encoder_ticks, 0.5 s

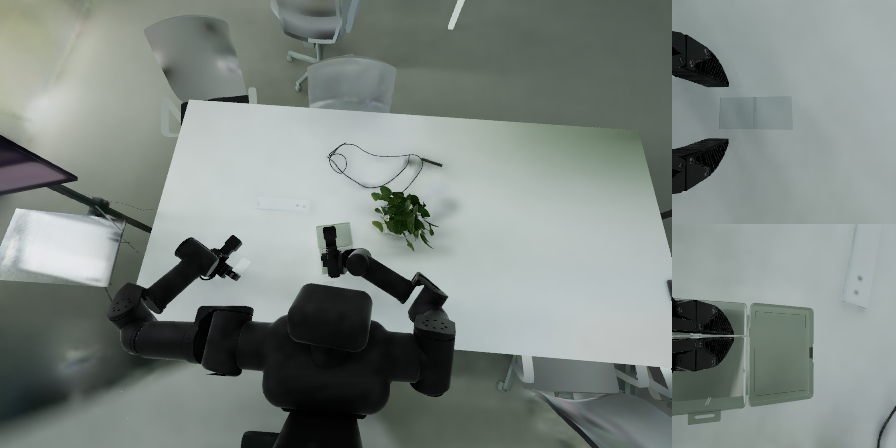R joints -26 -19 63 -99 -92 37 -74, 338 29 101, 35 8 -93, 21 -98 -1, 2. L joints 4 73 -28 -105 49 60 -9, 231 457 63, 0 0 -100, -52 -85 0, 59. Camera 67 -8 1360, 31 2 -95, 7 -100 0
1749,1828,2769,925,1006,2467,1206,2,2098,2874,1726,855,2600,2736,1941,59

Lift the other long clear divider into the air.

1746,1834,2775,946,1016,2459,1216,0,2050,2791,1661,953,2498,2701,1898,58
